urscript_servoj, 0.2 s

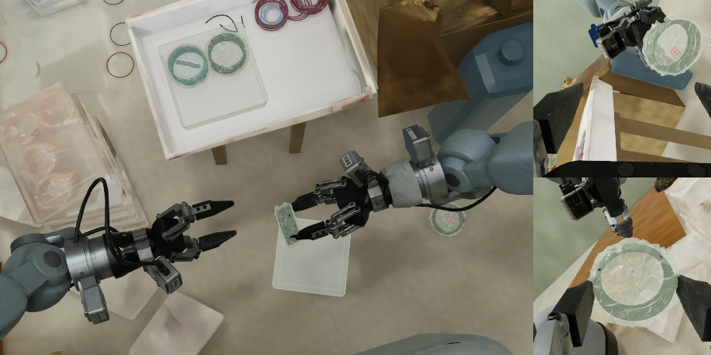R joints 3 36 -99 90 92 22 -53, 286 -39 307, -3 99 -14, 77 -7 -63, 62. L joints -3 -28 91 -95 42 -37 -42, 311 48 353, 3 -99 -11, -33 10 -94, 88. Camera 139 45 1330, 22 -6 -97, -29 -96 0
servoj([0.0585, 0.6280, -1.7199, 1.5740, 1.6112, 0.3907, -0.9230]) # right
rq_move(98) # right
servoj([-0.0484, -0.4904, 1.5901, -1.6606, 0.7303, -0.6475, -0.7364]) # left
rq_move(34) # left

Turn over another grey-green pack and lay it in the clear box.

servoj([0.0010, 0.6800, -1.6777, 1.5567, 1.7018, 0.4289, -0.9656]) # right
rq_move(130) # right
servoj([0.0186, -0.5699, 1.6347, -1.5490, 0.8758, -0.5768, -0.9789]) # left
